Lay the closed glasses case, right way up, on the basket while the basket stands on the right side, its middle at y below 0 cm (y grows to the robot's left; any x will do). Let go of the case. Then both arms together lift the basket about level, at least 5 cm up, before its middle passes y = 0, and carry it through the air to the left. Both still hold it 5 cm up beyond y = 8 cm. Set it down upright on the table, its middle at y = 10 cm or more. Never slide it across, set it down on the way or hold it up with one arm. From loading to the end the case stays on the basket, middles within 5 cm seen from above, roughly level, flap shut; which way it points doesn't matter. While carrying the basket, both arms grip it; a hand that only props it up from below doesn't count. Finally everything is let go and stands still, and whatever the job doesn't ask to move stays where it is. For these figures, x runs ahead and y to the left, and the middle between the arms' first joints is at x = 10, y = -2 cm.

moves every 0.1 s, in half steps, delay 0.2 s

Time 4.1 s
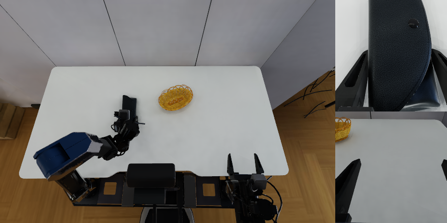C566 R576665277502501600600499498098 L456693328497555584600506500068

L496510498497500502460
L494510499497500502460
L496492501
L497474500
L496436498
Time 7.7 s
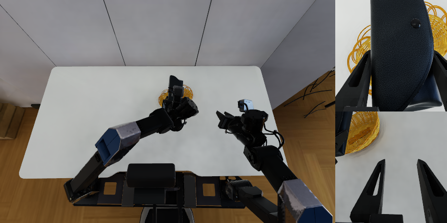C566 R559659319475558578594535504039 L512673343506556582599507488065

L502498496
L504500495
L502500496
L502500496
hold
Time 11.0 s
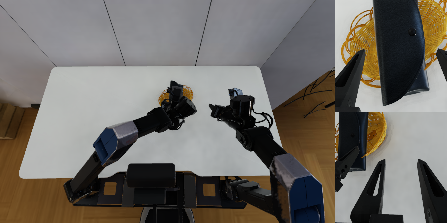C566 R551661330472566570592539499039 L511673340514567573598498482083

R444558572466498505500 L420506523443504468478
R451562562474498505500 L426514521450502473475
R459566551481498502500 L434522519455502477485
R473560530487500500500 L458530514472502486492
R480548520493500500500 L474540515489498496500
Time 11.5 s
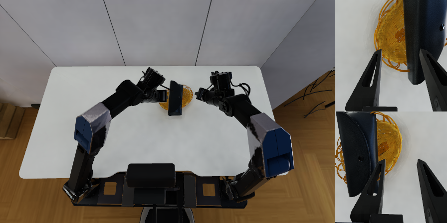C566 R539670346469578554590543491039 L496672343541585534591462485042

R490526510 L490530503
R495510504 L498514497
hold
hold
hold
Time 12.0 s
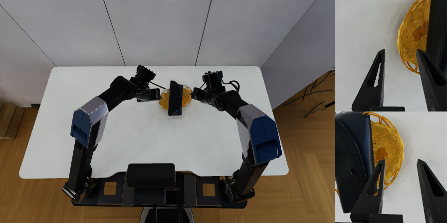C566 R536677349468580550590542489039 L491679345543586525590458490038

R494512509498496501500 L507514500500496500500
R489524518500492500500 L516526498500492500500
R484542525500492500500 L522542496498494501500
R482554523 L526550498
R482552516 L520544503
R484544509 L514544502
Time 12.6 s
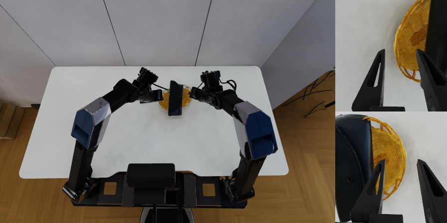C566 R534682353466580550590543493039 L494682345544585528590456492038

R489530506497498500495 L511528502498498501495
R494520505497500500495 L510520500498498501495
R497512502497500500492 L504512499498500501492
R498506501500500500492 L502508499501500502492
R500502500500500500492 L502504499501500502492
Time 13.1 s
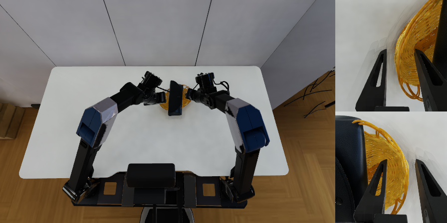C566 R531689355466580549590543493033 L497689346543586528590457493033

R500500500500500500492 L502504499498500501492
R500500500500500500492 L503504498498500501492
R500500500500500500492 L502502499500500500492
R500500500500500500492 L500504497500500500492
R499500498500500500493 L500504497498500501493
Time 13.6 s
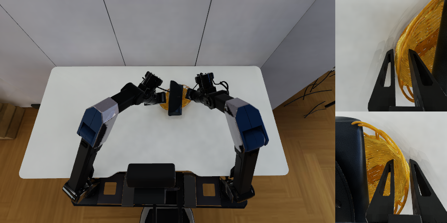C566 R531689356466580549590543493018 L497689346543586528590457493018

R499500498500500500494 L502500499500500500494
R499500498500500500495 L503498500500500500495
R500500500500500500495 L503498500500502500495
R499500498500500500495 L503498500502502499495
R500500500500500500495 L503500500502500499495
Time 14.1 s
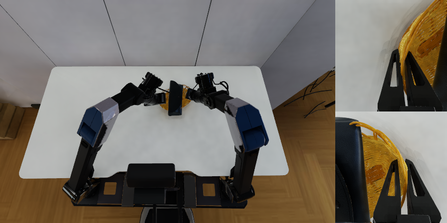C566 R531689356466580549590542493010 L497690346542586528591458494008

R500500500500500500506 L503498500500500497506
hold
hold
R497486500 L502486499
R497472500 L500472500
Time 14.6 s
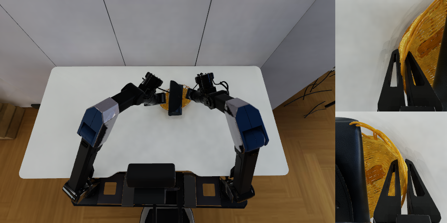C566 R531689356467580549590542493010 L497690346542586528590458494008

R484452492 L488452494
R473434488 L476436488
R452418479 L454422479
R440412473 L442416473
R416432458504496502500 L419434459
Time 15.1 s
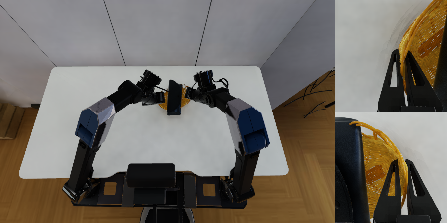C566 R529683353468582547591541491010 L494683344542587526591458494008

R400454448504496502500 L403456448
R387476437504494502500 L391478439
R386486436504494502500 L390490438
R386492436 L390494438
R385494437 L389496439
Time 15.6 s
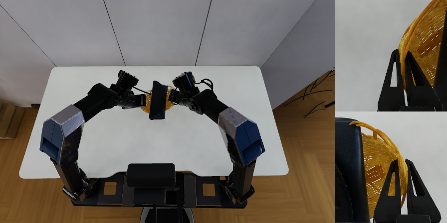C566 R509672342468581548591541491010 L474672332543586527590457493008

R385498437 L387500437
R385500437 L387502437
R386512438 L391512439
R387524440 L391526439
R416552456 L421550455497494502500
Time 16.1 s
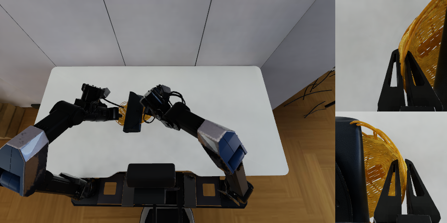C566 R484671327467581549590542491010 L449671318544586527590457491008

R445572474 L451568472497494502500
R474572489 L480570487
R487564492 L492560493
R493544498 L496544498
R493532498 L496532498
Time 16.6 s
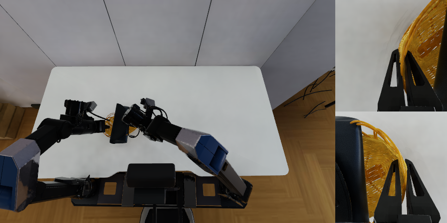C566 R471683320466581549591542493010 L436684310542586528590458493008

R493520500 L496522498
R493514500 L499514498
R493508500 L499508498
R494504499 L497506500
R493502500501500502514 L497504500500500500514
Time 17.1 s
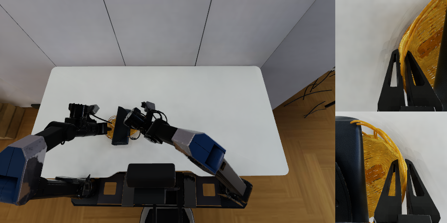C566 R471689320467581549591542493010 L436690310542586528590458493008

R492500499
R494500499500498500524 L496502498498498501526
R500500503500500500516 L495504494497498502518
R501500504500502500508 L494504495497498502509
R502500503 L496502495
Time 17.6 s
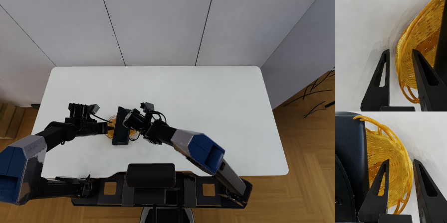C566 R469689319465580548590543493033 L437689311543585529590457492032

L498502497
hold
hold
hold
hold
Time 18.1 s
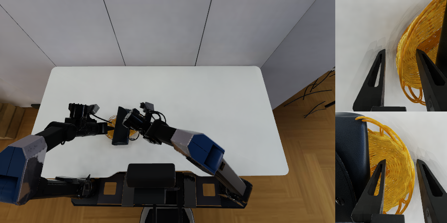C566 R469689319465580548590543494037 L436690310543586528590457493037

R506488495 L493488498
R511476492 L486474495
R520452483 L478450497
R526428478 L470430497
R529414475 L465422497
R528412474 L465422497
R522426479 L472436499
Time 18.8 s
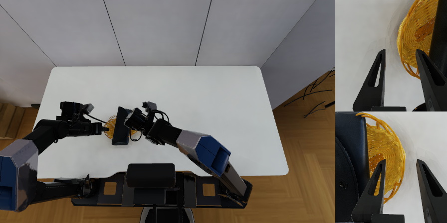C566 R474683316467582547591541493037 L432682307542587525591458494037

R515440484 L478450501
R508464491 L488474504
R504482495 L495488504
R502492499 L500496503
R502494499 L500496503
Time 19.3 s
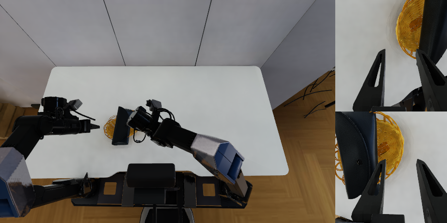C566 R478671312466581548590542493037 L427671306542587526590458494037

R499494498 L500496503
R499496498 L500496503
R502498499 L500496503
hold
hold
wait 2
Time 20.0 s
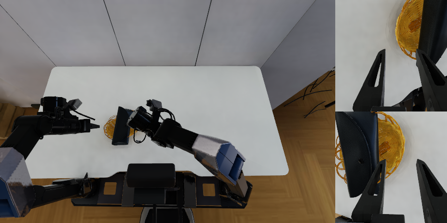C566 R478670312465581548590543493037 L427671306542586527590458494037

hold
hold
hold
hold
hold
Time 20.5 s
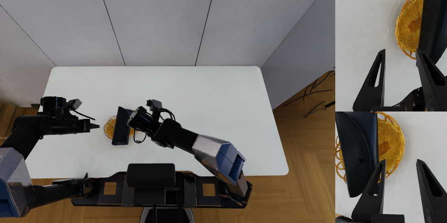C566 R478670312466581548590543493037 L427670306542586527590458494037

hold
hold
hold
hold
hold
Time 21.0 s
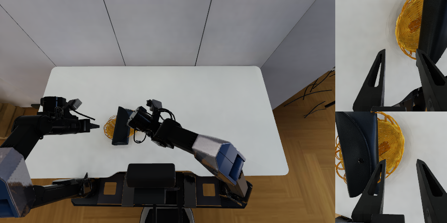C566 R478670312466581548590543493037 L427670306542586527590458494037

hold
hold
hold
hold
hold
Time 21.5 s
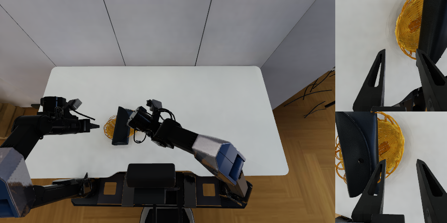C566 R478670312466581548590543493037 L427670306542586527590458494037

done
